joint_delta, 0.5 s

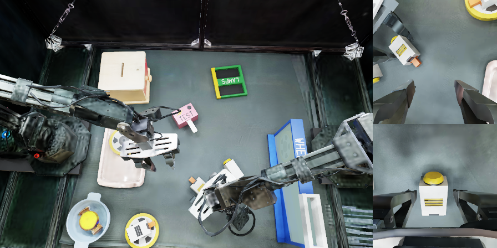R joints 20 26 5 -11 53 -112, -130 -19 24, 11 14 -98, -76 65 1, 55. L joints -3 -5 31 -19 46 -87, -79 102 125, -26 -30 -92, -11 95 -28, 48. Camera -201 28 784, 36 2 -93, 4 -100 -1

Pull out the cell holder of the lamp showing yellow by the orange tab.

R500500501500500500501 L513576487425427355495
